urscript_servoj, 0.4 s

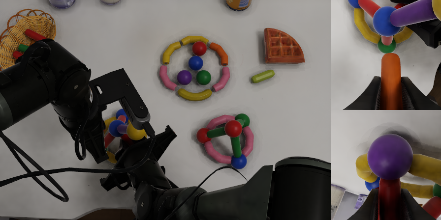R joints 77 124 -58 -94 38 -61, 219 84 49, 68 31 -67, -60 76 -25, 17. L joints -40 88 -57 1 63 21, 209 145 158, 0 1 -100, -88 -47 -1, 16. Camera -2 4 805, 36 1 -93, 2 -100 -1
servoj([1.3397, 2.1569, -1.0200, -1.6492, 0.6676, -1.0689]) # right
rq_move(212) # right
servoj([-0.6938, 1.5320, -0.9969, 0.0171, 1.1063, 0.3697]) # left
rq_move(213) # left

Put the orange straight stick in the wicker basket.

servoj([1.3305, 2.1575, -1.0157, -1.6534, 0.6658, -1.0655]) # right
rq_move(243) # right
servoj([-0.6849, 1.5212, -1.0072, 0.0148, 1.1255, 0.3748]) # left
rq_move(242) # left
